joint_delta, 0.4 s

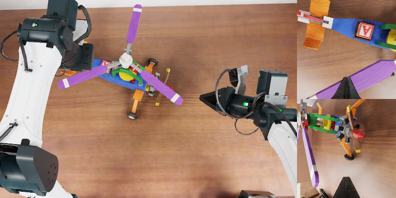R joints -5 75 42 -23 -52 26, 301 -140 173, 42 76 -49, 0 -54 -84, 0. L joints -7 104 105 -75 -1 0, 393 200 226, 26 -3 -96, -12 -99 0, 0. Camera 24 20 904, 36 0 -93, -3 -100 -1

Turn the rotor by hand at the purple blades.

L507526503522501502500
